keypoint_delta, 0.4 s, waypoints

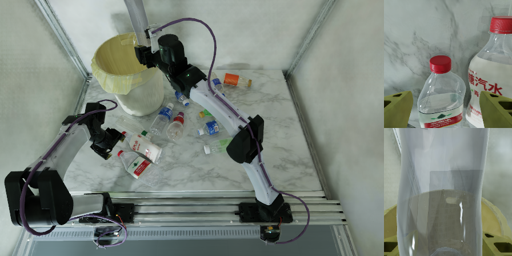R -156 467 607, -60 10 79, 80 10 60, 50. L -308 755 349, 9 99 14, 55 -17 82, 59. Camera 851, 1 86 51, 100 -1 0

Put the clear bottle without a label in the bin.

R464544523513474503443460461 L500500500498501495503500502
